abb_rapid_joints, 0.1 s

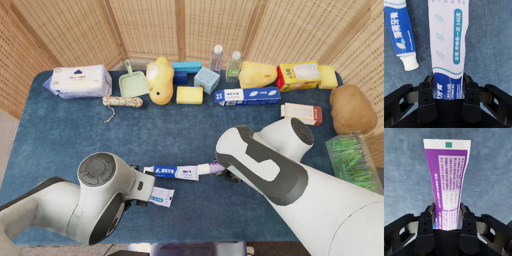R joints 19 2 -3 -148 47 143 5, 402 -77 104, -8 43 -90, -96 -27 -4, 34. L joints -13 -15 3 -172 5 156 38, 303 199 87, -1 2 -100, -99 12 1, 39. Camera 235 9 837, 38 2 -93, 9 -100 1
T_ROB_R: MoveAbsJ [18.9,2.3,-3.1,-148.1,46.5,143.1,4.8], vmax, fine, tool0;
T_ROB_R: g_MoveTo 33.8;
T_ROB_L: MoveAbsJ [-12.6,-15.5,3.5,-172.1,4.9,155.8,37.9], vmax, fine, tool0;
T_ROB_L: g_MoveTo 39.3;

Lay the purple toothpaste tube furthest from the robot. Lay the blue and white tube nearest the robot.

T_ROB_R: MoveAbsJ [18.1,6.7,-2.5,-142.7,54.6,138.2,1.1], vmax, fine, tool0;
T_ROB_R: g_MoveTo 0.1;
T_ROB_L: MoveAbsJ [-17.7,-13.1,-2.6,-171.6,-1.3,158.3,24.2], vmax, fine, tool0;
T_ROB_L: g_MoveTo 0.0;
